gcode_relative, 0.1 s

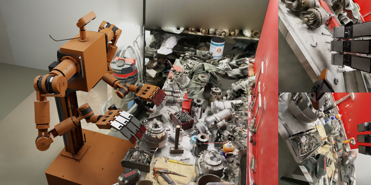R 465 -356 209, 55 25 -80, -37 93 3, 114, tips -129 -32 146, -226 -161 109, -205 -195 105, -176 -220 91. L 471 81 28, 30 18 -94, 88 33 34, 26, tips -134 66 122, -124 96 122, -99 122 122, -76 146 111. Camera 915 -1471 1281, -28 78 -56, 94 34 0

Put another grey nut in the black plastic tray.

T2 G91 G1 X-3.5 Y-0.5 Z-5.0 A0.4 B0.8 C-2.0 S26.2
